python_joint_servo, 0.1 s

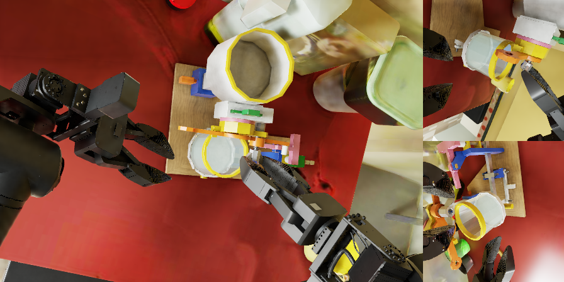R joints 110 -131 -102 -123 50 -18 56, 445 4 196, 46 46 -76, -26 89 38, 43. L joints -16 31 -10 -91 11 34 -90, 399 118 108, -13 -93 -35, -92 -2 40, 35. Camera 366 336 868, 12 -35 -93, 28 -89 37
right.servo_j([1.919, -2.290, -1.787, -2.144, 0.864, -0.317, 0.976])
right.gripper.move(0.043)
left.servo_j([-0.284, 0.537, -0.183, -1.594, 0.185, 0.585, -1.579])
left.gripper.move(0.035)

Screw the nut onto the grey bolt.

right.servo_j([1.985, -2.202, -1.819, -2.124, 0.858, -0.314, 0.753])
right.gripper.move(0.000)
